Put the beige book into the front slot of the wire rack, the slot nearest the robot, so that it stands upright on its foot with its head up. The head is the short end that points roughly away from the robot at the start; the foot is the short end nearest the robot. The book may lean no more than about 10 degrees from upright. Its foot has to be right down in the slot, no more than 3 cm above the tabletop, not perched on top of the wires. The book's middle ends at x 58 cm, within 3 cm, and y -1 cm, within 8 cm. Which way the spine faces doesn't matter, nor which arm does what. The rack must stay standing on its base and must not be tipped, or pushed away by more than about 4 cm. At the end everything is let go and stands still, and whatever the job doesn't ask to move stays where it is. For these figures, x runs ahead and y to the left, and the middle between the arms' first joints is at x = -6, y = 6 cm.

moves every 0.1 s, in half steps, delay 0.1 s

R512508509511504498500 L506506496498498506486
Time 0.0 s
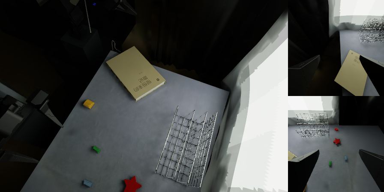C565 R445607268569564466457498410087 L497607386572563470461501408087

R521514517524510494500 L514512492495496513486
R532520527535516492500 L520518488493492519500
R537522533541518492500 L521518484490490520500
R542530542547520494500 L524526481489488524500
R544532547550524493500 L526528482490488526500
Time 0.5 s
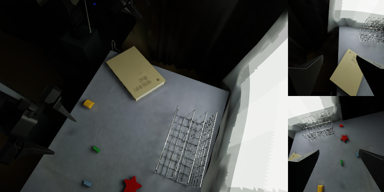C565 R451612274568568474447522418087 L501611384564571470467491406072

R546538552555528495500 L529534481489486530500
R546538558558532499500 L529536481489484530500
R546544565561536502500 L529542481490482532500
R544546570561536504500 L529544479489482534500
R540550575561540508500 L527550480488480536500
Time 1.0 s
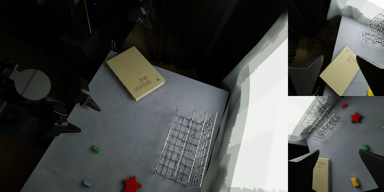C565 R463623289564576491429554455087 L507620379548583471485475404072

R538550579562542511500 L526552482490476537500
R534552584559544514500 L526554482493476536500
R531554582557546518500 L524558481493476536500
R525554585552546520500 L521558484493476536500
R519556584550546521500 L518558486495474535500
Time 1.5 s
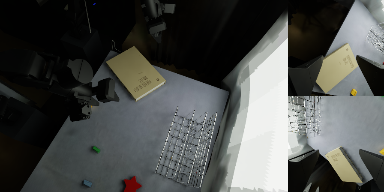C565 R471636309554584507416552513087 L513634374525593472514468406072

R514554582545546523500 L516558487496474533500
R510552581542546525500 L513556488496474533500
R505548577538542525500 L510554491499476532500
R501546571534540524500 L509552493499478530500
R498542561527538523500 L507548494499480525500
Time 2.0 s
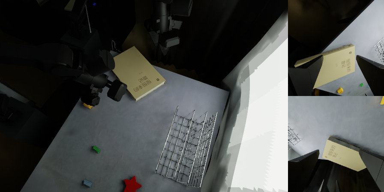C565 R473650329541589519423522560087 L516648372504596473543474413072

R495540558524536522500 L504544495500480523500
R497532548519530518500 L504536495501484520500
R495530541515524516500 L503530497502486516500
R498514521507514509500 L503516499501492509500
R500502506501506503500 L502506501
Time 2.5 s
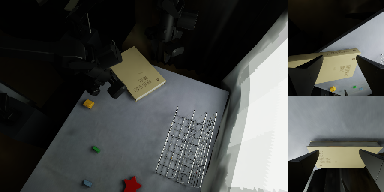C565 R471659342531592524440499580087 L517658370491596474558484420072

hold
hold
hold
hold
R502496501
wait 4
R497508501501498498460 L495510496499502502500
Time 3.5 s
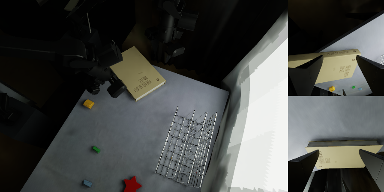C565 R471659342531592524441499581087 L517658370490596473559484421072

R497516503500498496460 L492518493500502506500
R498534506499500497460 L491534490498504512500
R500544506499500497460 L492546488496504516500
R502548505501500498472 L492552493498502512500
R505548504500500500485 L494548493498502506500
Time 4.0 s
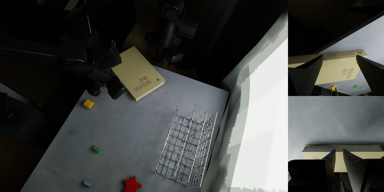C565 R471666343533591523440501580008 L515665369482594472559488420072

R507538505 L492536493
R507528505 L492526493
R509514505 L492514493
R509508505 L492508493
R510502508 L492502493
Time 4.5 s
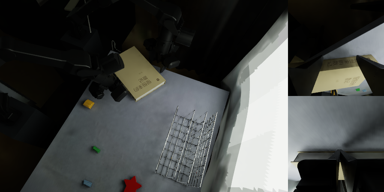C565 R472673344533591524440501580000 L513673367480594472558488419072

R508502507 L492500493
R509502505 L491498495
R508502507 L492498493
R510500506 L490498492
R510500508 L489500489
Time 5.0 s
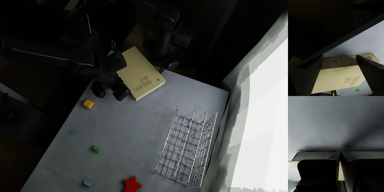C565 R474673345532592523441501580000 L512673366482594472558487420072

R510492506 L490494492
R507486505 L492490493
R506474502500498494500 L491474490496500499500
R510460502499498491500 L491462490
R510446495496498488500 L495446485491498495500
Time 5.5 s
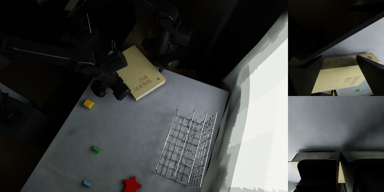C565 R474672345532592522441502580000 L512670366484595472558486420072

R512434492495496485500 L496436483488498491500
R514430480491494479500 L494428476484496485500
R516428474487492478500 L496422471483494483500
R520424458481492471500 L496416460479492477500
R524418449476490467500 L496408454474492473500
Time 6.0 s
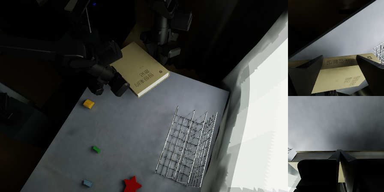C565 R476658339543589515438517577000 L513653363497593462559471425072

R529414436472488461500 L498404444468492466500
R533414429469486458500 L502402439465490463500
R538418418467486453500 L503402430463488458500
R541414411462484449500 L503404424461486457500
R546416406460484448500 L505410419458486454500
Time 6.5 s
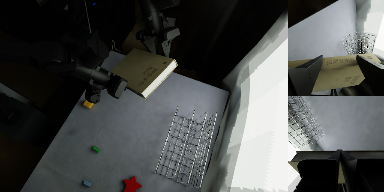C565 R484639320569573499442555560000 L515630349531575442551435443072

R549416405460484448500 L507414419457486451500
R553424407462484449500 L510424418458488452500
R554428409461482451500 L512432417460488453500
R556436416462484453500 L518442419463488456500
R558438421465484457500 L519452422466490459500
